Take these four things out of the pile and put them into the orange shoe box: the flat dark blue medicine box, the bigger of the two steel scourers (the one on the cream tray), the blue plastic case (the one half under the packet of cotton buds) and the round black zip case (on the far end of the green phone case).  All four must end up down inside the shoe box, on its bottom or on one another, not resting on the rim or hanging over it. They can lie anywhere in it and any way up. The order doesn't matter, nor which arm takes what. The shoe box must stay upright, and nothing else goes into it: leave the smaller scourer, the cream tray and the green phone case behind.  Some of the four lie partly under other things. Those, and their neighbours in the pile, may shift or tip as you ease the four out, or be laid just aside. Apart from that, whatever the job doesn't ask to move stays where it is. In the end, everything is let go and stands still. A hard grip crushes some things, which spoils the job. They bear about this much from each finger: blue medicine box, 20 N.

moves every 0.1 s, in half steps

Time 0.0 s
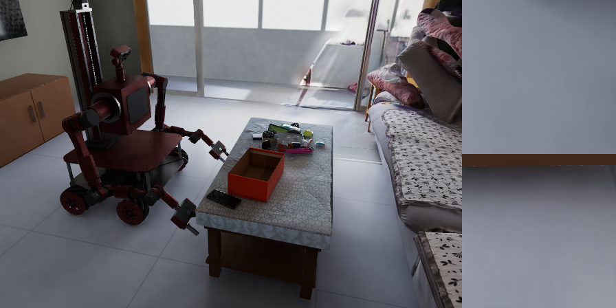C528 R461790601572567481474501403091e332754630 L497802807572567480472501404092e370757849 E500530

L502498501e501500504
L510494514501500498500e506498515
L520484520502500493500e513496527
L530472527502500491500e521492540
L538462533501502489500e527490549
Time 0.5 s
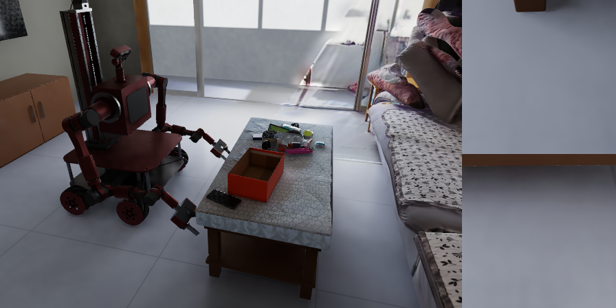C528 R461790601572567481474501403091e332754630 L502797809575563479472502404092e373755855 E500530

L545452538503504487500e535484561
L551442538502504485500e542478572
L554432540500504484500e546470579
L556422539499508482500e550462586
L556416541501510481500e554450593
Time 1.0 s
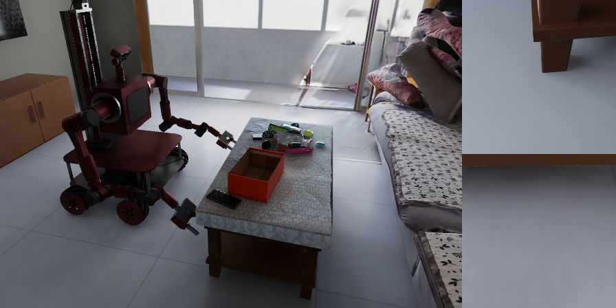C528 R461790601572567481474501403091e332754630 L515779817582550473467504406092e385748874 E500530

L556406539501510481500e559440596
L551402536501512481500e559428598
L546398533500514484500e560414600
L540392533500516485500e560400600
L533392531501518487500e556388595
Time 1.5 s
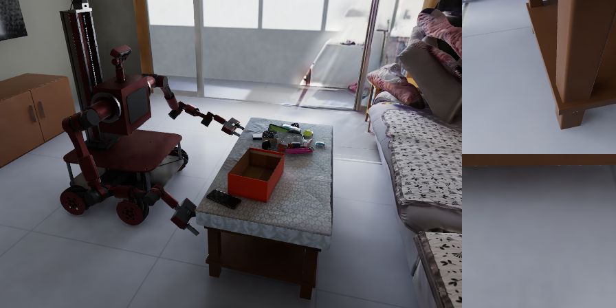C528 R461790601572567481474501403091e332754630 L527752824584536461455507411092e400726899 E500530

L525392531504518491500e553372591
L516394529505518495500e547362583
L510396530505518497500e540350572
L502400532506516500500e531338564
L493404537507514504500e523328554
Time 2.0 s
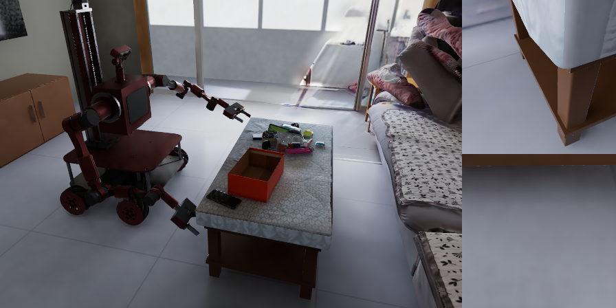C528 R461790601572567481474501403091e332754630 L528725830577536447441508420092e411687918 E500530

L485406539508514508500e511320541
L480412542511512511500e500318525
L476412550514506513500e489314511
L469414554514502515500e477320498
L463416557513498517500e464322483
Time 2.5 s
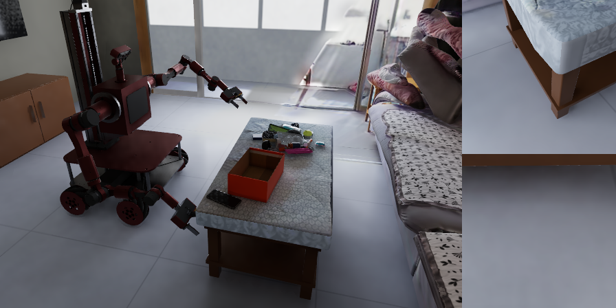C528 R461790601572567481474501403091e332754630 L520703841566550445434505425092e409640922 E500530

L458420559513494519500e456328468
L452418562514490521500e447334456
L451418567514486521500e440342444
L447420564513484519500e435356432
L443418565513480517500e428366422
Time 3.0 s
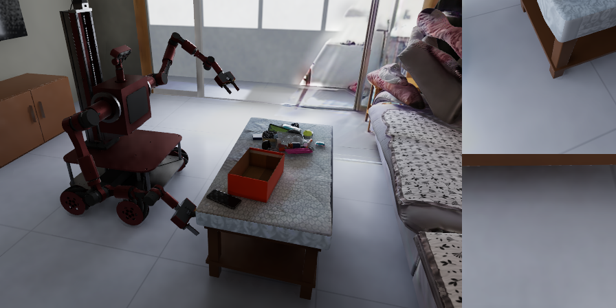C528 R461790601572567481474501403091e332754630 L506683857559569458443498418092e394599909 E500530

L440418561511476518500e426380416
L439420558510472516500e425394410
L436420554510472514500e423406404
L434422548509470512500e424420402
L437428544507470511500e429434403
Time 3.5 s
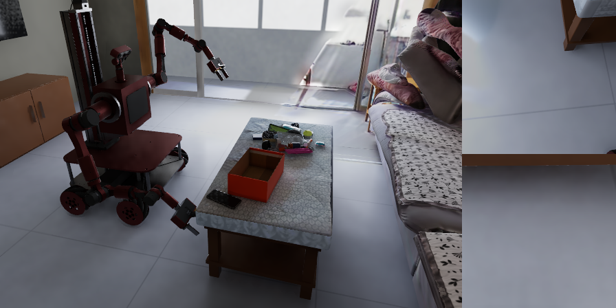C528 R461790601572567481474501403091e332754630 L488663870555580478467496406092e375573886 E500530

L437432537506472509500e434446406
L440436530506470507500e437458409
L443440526505472505500e442466412
L446444523505474503500e447474417
L451452517502476501500e453482425
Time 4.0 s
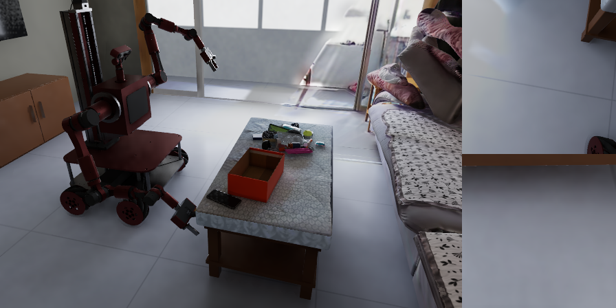C528 R461790601572567481474501403091e332754630 L472648878553584494494497400092e360563864 E500530

L458458513502480501500e462486435
L465466509502484501500e471492446
L473472507502486499500e476494455
L483480505502490499500e483498467
L490488503e491498482
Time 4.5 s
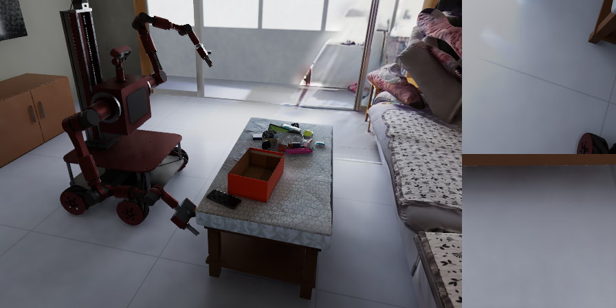C528 R461790601572567481474501403091e332754630 L464642879552585501507497400092e353561852 E501531

L499494502e496500491
hold
L502496499
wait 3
E701560
E701560
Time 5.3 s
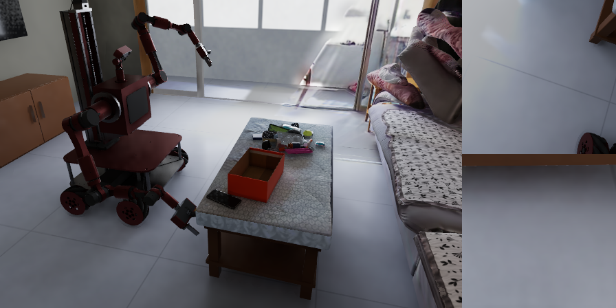C528 R461790601572567481474501403091e332754630 L463641880552585501507497400092e353561852 E512538

E657523
E587502
E524501
hold
hold
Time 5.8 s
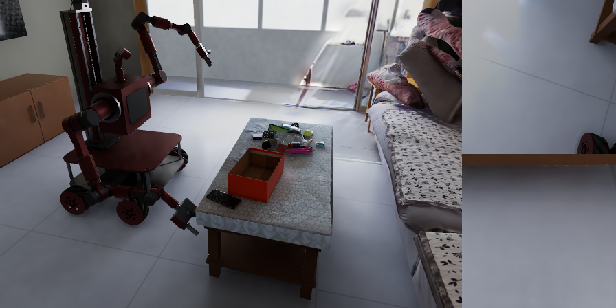C528 R461790601572567481474501403091e332754630 L463641880552585501507497400092e353561851 E540542

B505498496
B509496492
B514495489
B517493487
B518493486
B518492485
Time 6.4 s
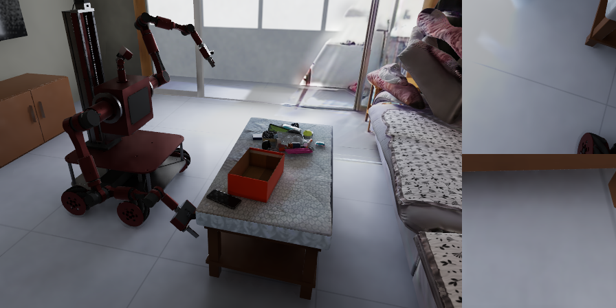C528 R461790596571567480472501404091e333754628 L470641874552585500505497400092e359561848 E540542

B518492484
B517492484
B517492484
B517493485
B518493485
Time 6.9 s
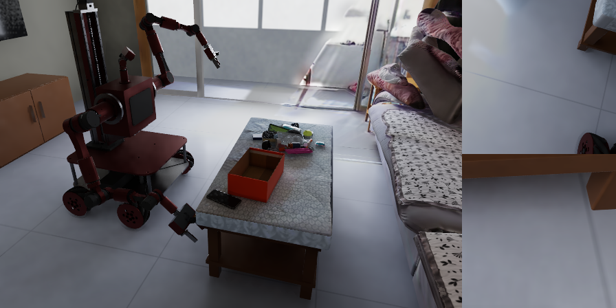C528 R461790587570567477468501405091e333754624 L480641865552585498501497400092e367561844 E540542

B518493485
B518492484
B518492484
B518492484
B518492484
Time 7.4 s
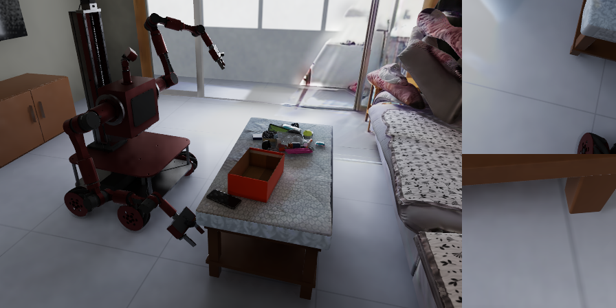C528 R460790579569567475465501406091e334754621 L489641856552585496498497400092e376561839 E540542

B518493485
B517493485
B517493485
B517492484
B518492484
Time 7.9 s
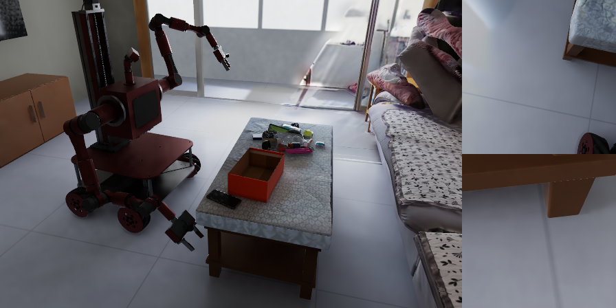C528 R459790571569567472462501408091e335754617 L498641847552585494494497400092e384561834 E540542

B518492484
B518493484
B518493484
B518493485
B518492485
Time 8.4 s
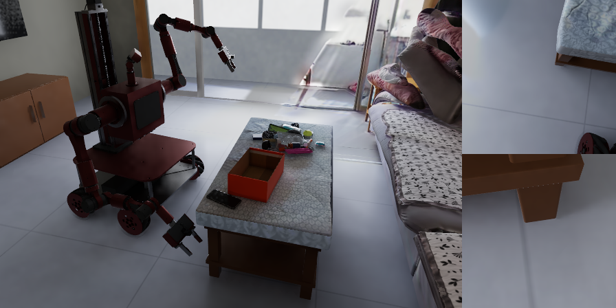C528 R457790563567567470458501409091e335754613 L506641837552585493490497400092e392561828 E540542

B518492485
B518492484
B518493484
B517493484
B517493484
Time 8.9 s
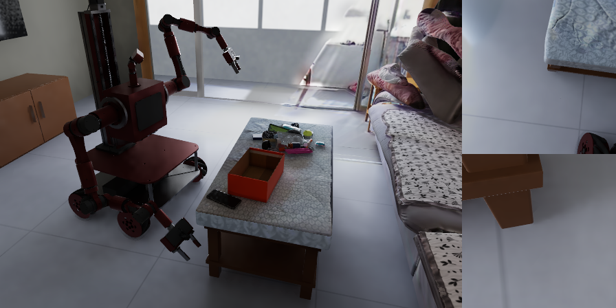C528 R456790555566567467455501411091e335754610 L514641828551585491487497401092e400561822 E540542

B517492485
B518492485
B518492485
B518493484
B518493484
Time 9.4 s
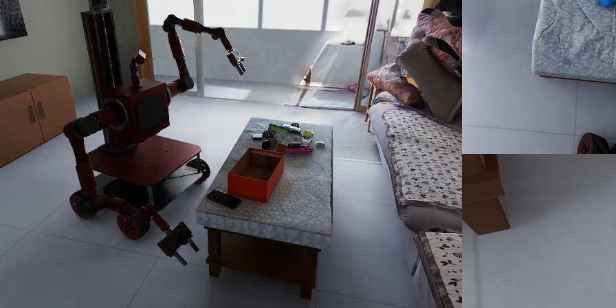C528 R454790547565567465452501412091e335754606 L522641817551585489483497401092e408561816 E540542

B518493484
B518493484
B518492484
B518492485
B518492485
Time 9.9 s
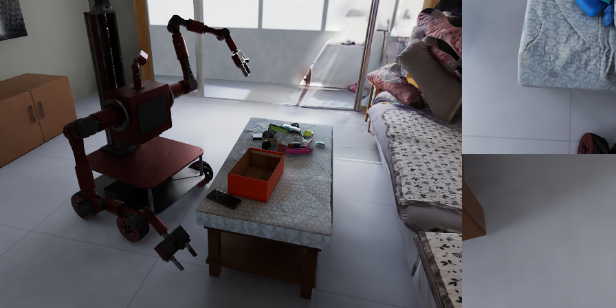C528 R452790539564567463449501414091e335754602 L530641807551585487480497402092e415561810 E540542

B518493485
B518493484
B518493484
B518493484
B518492484
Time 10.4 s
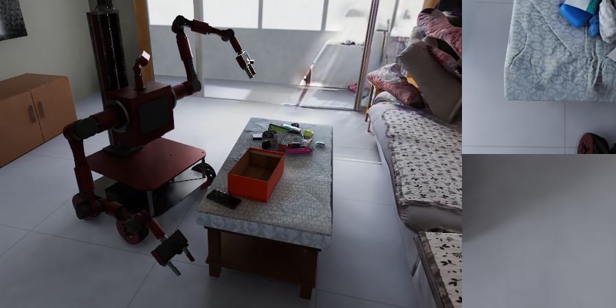C528 R449790532562567460446501416091e335754599 L537641796550585485476497403092e423561803 E540542

B518492485
B518492485
B518493485
B518493485
B518493484
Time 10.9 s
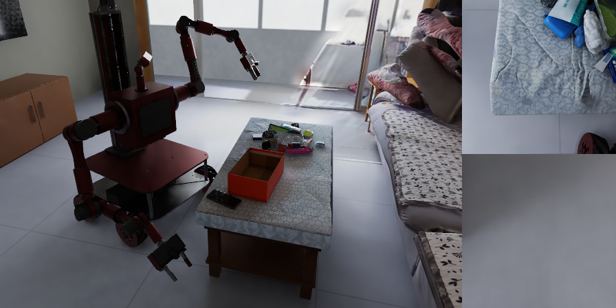C528 R447790524561567458443501418091e335754595 L543641785550585484473497404092e430561796 E540542

B518493484
B518493484
B518493484
B518493485
B518492485
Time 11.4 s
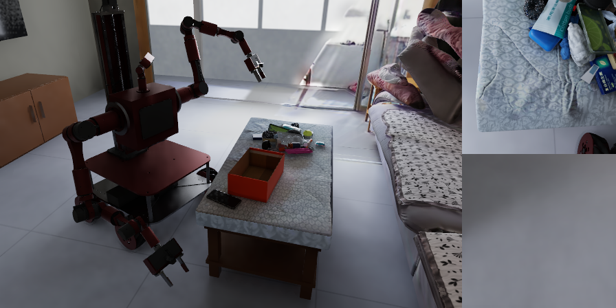C528 R444790516559567456440501420091e335754592 L550641774549585482470497405092e436561789 E540542

B518492485
B518492484
B518493484
B518493484
B518493484
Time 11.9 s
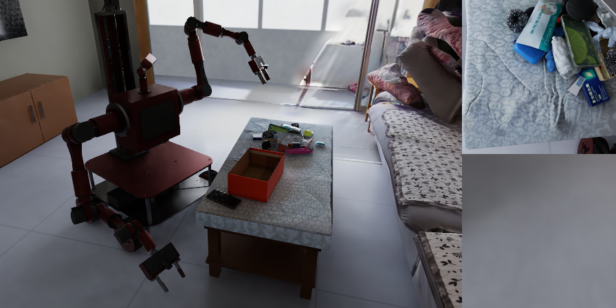C528 R440790509558567454437501422091e334754588 L556641763548585480466497406092e443561782 E540542

B517493484
B517493484
B518493485
B518493485
B518493485
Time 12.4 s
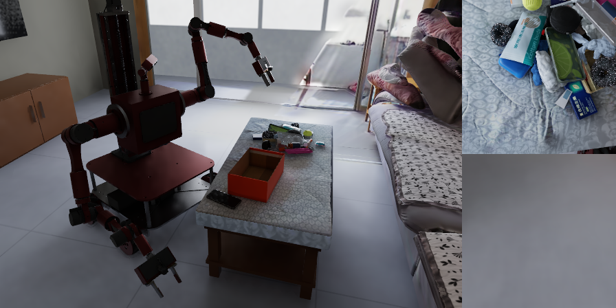C528 R437790502556567452434501425091e333754585 L561641751548585478463497407092e449561775 E540542

B514494489
B509496493
hold
hold
hold
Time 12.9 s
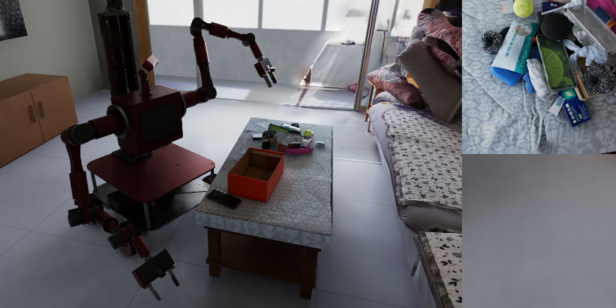C528 R435790498555567451433501426091e333754583 L563641746547585478461497408092e453561770 E540542

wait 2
L506504498502502500500e508500496
L520512492506508504500e534498483
L538522479512518510500e569496470
L553538469516526514500e601500458
L567554460518532516500e625508445
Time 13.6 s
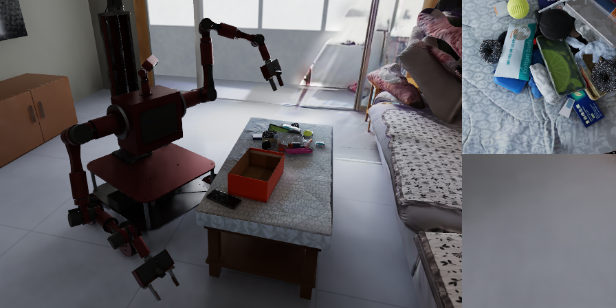C528 R435790498555567451433501426091e333754583 L573646741538590480447504415092e469561763 E540542

L571570450518538520500e641522441
L573586446517542522500e653538436
L573600446515542522500e657556436
L567614446511542524500e655574440
L559620453507542524500e645586447
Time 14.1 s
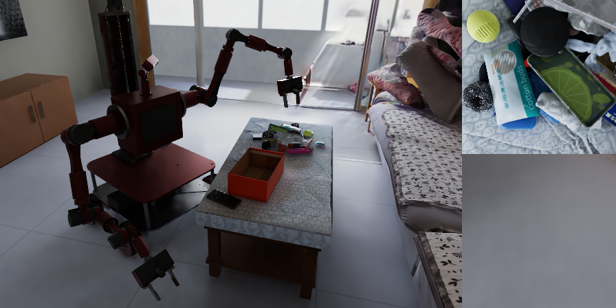C528 R435790498555567451433501426091e333754583 L592670727512598482417500444092e507574747 E540542

L547620463505538522500e627594455
L533610473500532520500e603590466
L524598481498526516500e583582476
L514574488498520512500e558564485
L506544494500510508500e534540491
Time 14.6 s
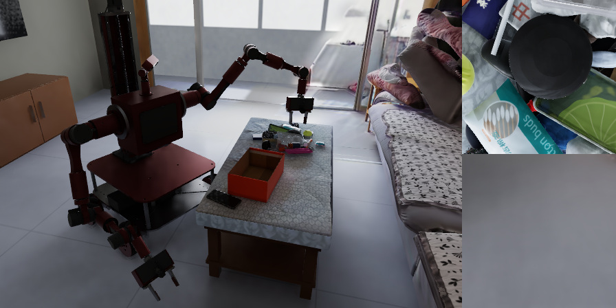C528 R435790498555567451433501426091e333754583 L599694720493598481406487467092e530593740 E540542

L502520500e512516498
L500504500
hold
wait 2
L494512498504502500500
L488522496506502502500
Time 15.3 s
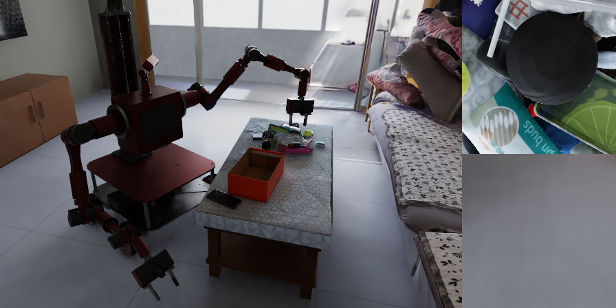C528 R435790498555567451433501426091e333754583 L599697720492598482406487468092e532595739 E540542

L488522496506500502500
L490520496506500502500
L490518496506500502500
L494512498
L498512500
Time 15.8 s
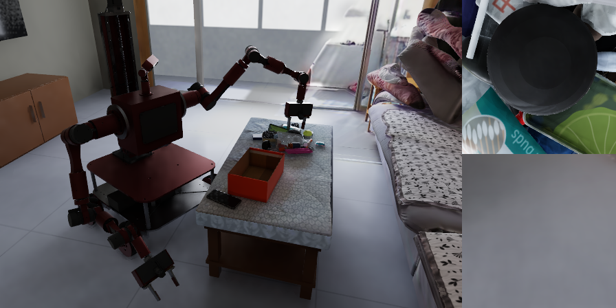C528 R435790498555567451433501426091e333754583 L596701719491599487406487467092e532596735 E540542

L498514500
L498516498
L500514498
L498512498
L498510498
